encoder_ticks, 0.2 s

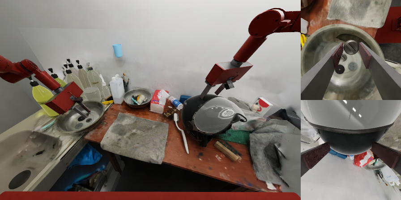R joints 47 77 -39 -70 -43 -73 19, 537 -303 251, 23 11 -97, -37 93 2, 94. L joints -56 75 107 -87 -21 -62 -57, 530 368 119, 6 -36 -93, -100 -2 -6, 35. Torso joints 550. Base. Head 0 38. Camera 108 0 541, 79 0 -61, 0 -100 0
2583,2928,1600,1248,1563,1221,2263,94,1413,2899,3268,1054,1811,1340,1401,35,550,0,0,2048,2048,2480

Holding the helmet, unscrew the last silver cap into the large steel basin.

2584,2928,1600,1247,1562,1221,2263,94,1466,2859,3285,1070,1807,1372,1449,21,550,0,0,2048,2048,2478
